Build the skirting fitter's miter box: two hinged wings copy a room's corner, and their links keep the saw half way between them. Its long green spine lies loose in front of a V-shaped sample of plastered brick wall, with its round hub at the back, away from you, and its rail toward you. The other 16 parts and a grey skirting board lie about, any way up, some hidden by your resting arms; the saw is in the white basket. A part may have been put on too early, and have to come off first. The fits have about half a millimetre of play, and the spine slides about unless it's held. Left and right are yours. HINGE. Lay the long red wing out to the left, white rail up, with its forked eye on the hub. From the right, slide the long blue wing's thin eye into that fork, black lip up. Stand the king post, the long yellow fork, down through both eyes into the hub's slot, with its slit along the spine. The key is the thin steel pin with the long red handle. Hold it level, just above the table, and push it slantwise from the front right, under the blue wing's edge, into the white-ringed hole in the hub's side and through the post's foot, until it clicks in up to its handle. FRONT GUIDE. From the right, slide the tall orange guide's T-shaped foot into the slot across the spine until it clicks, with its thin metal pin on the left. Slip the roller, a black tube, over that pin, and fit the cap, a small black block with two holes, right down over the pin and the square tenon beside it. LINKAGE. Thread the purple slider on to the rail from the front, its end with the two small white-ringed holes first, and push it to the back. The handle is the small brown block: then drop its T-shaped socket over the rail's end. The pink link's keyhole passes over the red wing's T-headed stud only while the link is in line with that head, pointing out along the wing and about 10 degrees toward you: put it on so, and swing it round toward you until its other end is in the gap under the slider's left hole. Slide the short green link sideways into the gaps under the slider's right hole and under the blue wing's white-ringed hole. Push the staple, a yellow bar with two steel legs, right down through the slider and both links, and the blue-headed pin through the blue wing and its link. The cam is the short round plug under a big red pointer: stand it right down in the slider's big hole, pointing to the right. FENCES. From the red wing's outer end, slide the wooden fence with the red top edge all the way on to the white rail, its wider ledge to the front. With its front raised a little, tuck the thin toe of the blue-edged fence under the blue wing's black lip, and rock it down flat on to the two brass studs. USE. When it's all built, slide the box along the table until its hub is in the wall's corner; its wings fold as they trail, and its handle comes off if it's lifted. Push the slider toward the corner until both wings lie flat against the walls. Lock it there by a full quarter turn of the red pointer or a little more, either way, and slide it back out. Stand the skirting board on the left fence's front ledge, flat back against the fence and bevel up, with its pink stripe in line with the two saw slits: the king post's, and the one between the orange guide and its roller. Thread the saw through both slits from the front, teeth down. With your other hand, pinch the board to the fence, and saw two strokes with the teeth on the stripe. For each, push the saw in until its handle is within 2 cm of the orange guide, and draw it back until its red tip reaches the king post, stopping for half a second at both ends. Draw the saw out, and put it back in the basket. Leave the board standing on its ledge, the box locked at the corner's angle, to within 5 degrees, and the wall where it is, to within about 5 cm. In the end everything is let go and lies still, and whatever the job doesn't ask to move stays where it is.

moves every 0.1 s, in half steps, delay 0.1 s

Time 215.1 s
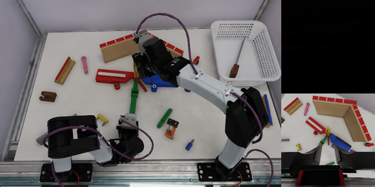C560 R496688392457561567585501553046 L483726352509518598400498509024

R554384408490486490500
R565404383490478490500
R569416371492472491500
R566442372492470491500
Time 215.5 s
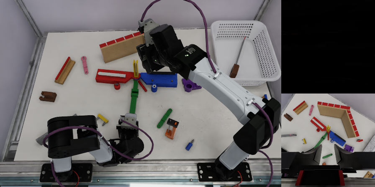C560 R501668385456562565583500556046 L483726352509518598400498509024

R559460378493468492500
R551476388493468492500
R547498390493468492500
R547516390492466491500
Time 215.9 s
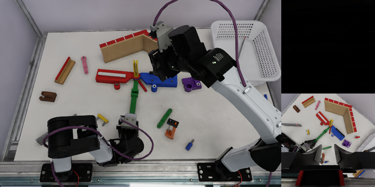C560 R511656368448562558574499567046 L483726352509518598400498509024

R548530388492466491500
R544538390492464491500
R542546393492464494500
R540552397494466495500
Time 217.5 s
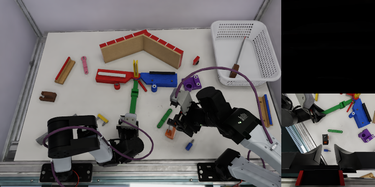C560 R527695334435568534546500589046 L483726352509518598400498509024

R489548494504494505500
R491538493504494505500
R492536494502494504500
R495534491500494503500
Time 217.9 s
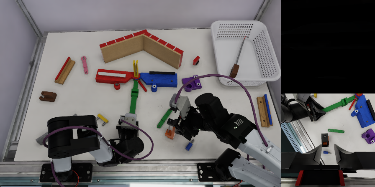C560 R527702334434566535546499589046 L483726352509518598400498509024

R495526491500494503500
R495524491500494503500
R496526489
R497528488
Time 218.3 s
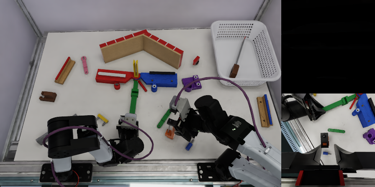C560 R527704334434566535546499589046 L484726352509518598400498509024

R497532488
R497528488
R496522489
R496516489
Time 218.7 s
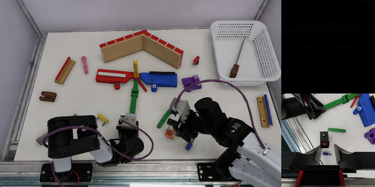C560 R527707334433566535546499589046 L484726352509518598400499509024

R496514489
R496514489
R497514488
R497512490
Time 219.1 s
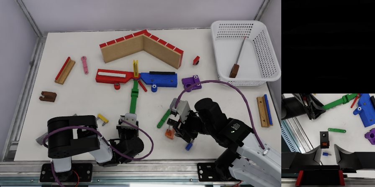C560 R527707334433565535545499589046 L484726352509518598400499509024

R496508492
R496502495
R497502498
hold
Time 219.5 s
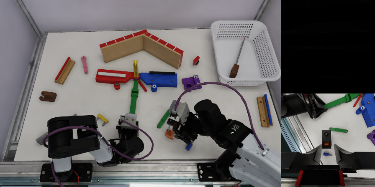C560 R527709332432565533543499590046 L484726352509518598400499509024

hold
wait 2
R501496498495502491500
R501488498491500483500
R500480500488500476500
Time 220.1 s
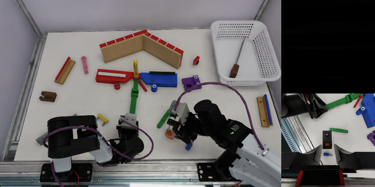C560 R526709332432565532542499591046 L484726352509518598400499509024

R504470505488502470500
R508476506493504477500
R513486503496506482500
R519492502500506490500
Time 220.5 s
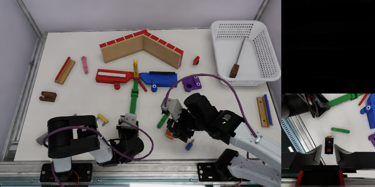C560 R524707332438574526540501592046 L484726352509518598400499509024

R516490502501506493500
R512488504502506494500
R511486506502506494500
R508486506502506497500
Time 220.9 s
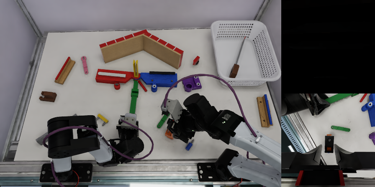C560 R525707331440576526540501591046 L484726352509518598400499509024

R504490505
R503496502
hold
hold
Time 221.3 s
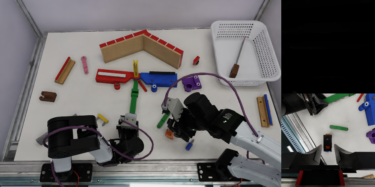C560 R527706332442577528542499591046 L484726352509518598400499509024

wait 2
R491512505502500504500
R486522512504502508500
R485524513504502508500
R489536507
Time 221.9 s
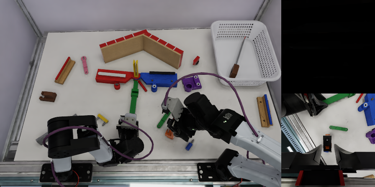C560 R526706333441576529543499590046 L484726352509518598400499509024

R493540502499500502500
R494540501
R497534500
R497534500
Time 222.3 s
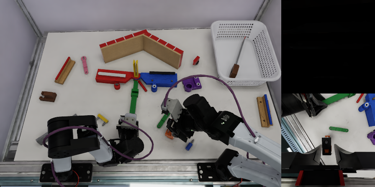C560 R525708333441575529543499590046 L484726352509518598400499509024

R498538499
R498538496497498498500
R501538496
R501536493496498495500
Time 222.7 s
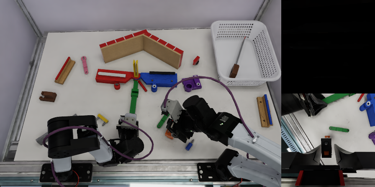C560 R525711333441575529543499590046 L484726352509518598400499509024

R502534494
R502532494
R501528496
R501526496
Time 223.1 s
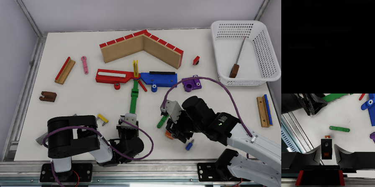C560 R525712333441576529543499590046 L484726352509518598400499509024

R501526496
R501522496
R500512497
hold
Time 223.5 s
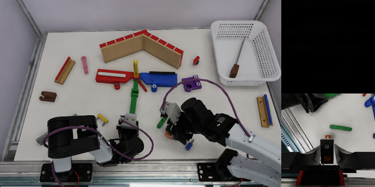C560 R525715332442577528543499590046 L484726352509518598400499509024

hold
hold
hold
R501500498500500500460
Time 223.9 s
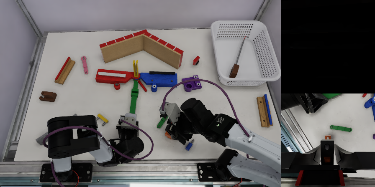C560 R525715333442576528543499590046 L484726352509518598400499509024

R501500498500500500460
R501500498500500500467
R501500498500500500478
R501500498500500500478
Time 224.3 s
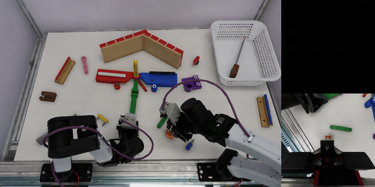C560 R525715333442576528543499590024 L484726352509518598400499509024

R501500498500500500478
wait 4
R503482502
R505466504497502498490
R488448521497496498490
R469430540500488497490
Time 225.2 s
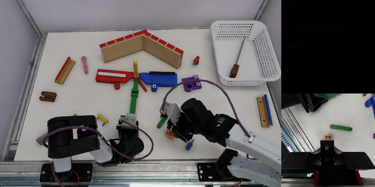C560 R526714332443577527543500590024 L484726352509518598400499509024

R451428563503482500490
R445438571503478502490
R445448571502474501490
R444454576502474504490
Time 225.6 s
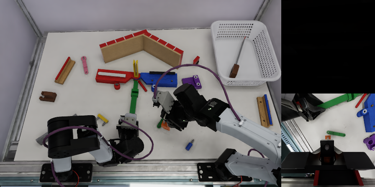C560 R520707341444579524539499592024 L484726352509518598400499509024

R443458580502472504490
R448466581502472507490
R462472556502478507490
R463478557501478508490
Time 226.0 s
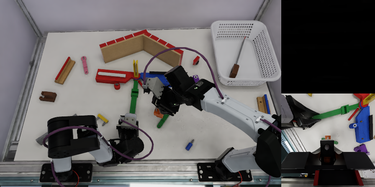C560 R513705353444580519531499595024 L484726352509518598400499509024

R461480563501476508490
R454482583501476508490
R463484567503480510490
R468490561503480510490
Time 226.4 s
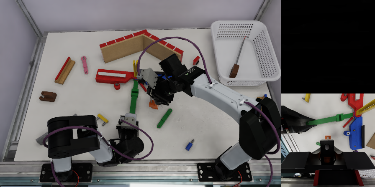C560 R508705364442580515524499597024 L484726352509518598400499509024

R469494562501478511490
R462496579503478512490
R465504581501480511490
R473506568501480511490
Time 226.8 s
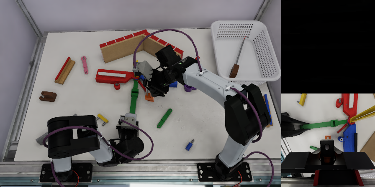C560 R504707372441580512519499598024 L484726352509518598400499509024

R474500556500482513490
R481492538500484513490
R479494524501488511490
R477498510500490510490
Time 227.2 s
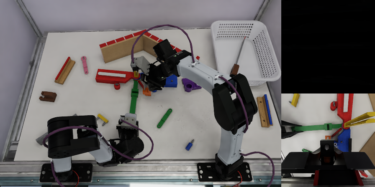C560 R502711382439579509513499599024 L484726352509518598400499509024

R474500508500490510490
R474502510500492510490
R473502512501492511490
R473496512503492512490
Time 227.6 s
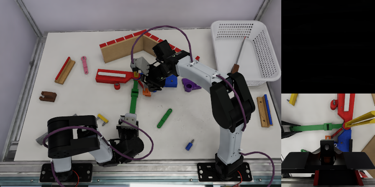C560 R501713382440579508513500599024 L484726352509518598400499509024

R470492510503492512490
R467492507501492511490
R466494504500492510490
R466494504500492510490
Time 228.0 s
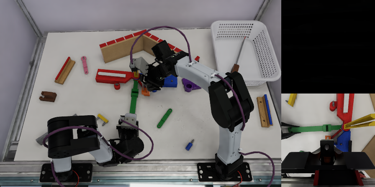C560 R500715383439579509512499599024 L484726352509518598400499509024

R471488508500494510490
R474486508500494510490
R477486507500494510490
R477486507500496510490
